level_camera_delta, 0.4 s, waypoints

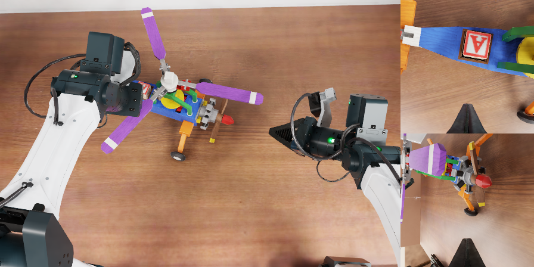R 153 731 282, -77 49 40, 54 84 1, 0. L -166 735 359, 6 92 39, 99 0 -15, 0. Camera 904, -1 93 36, 100 1 0

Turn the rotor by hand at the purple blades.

R500500500500500500500 L531485462505512500500
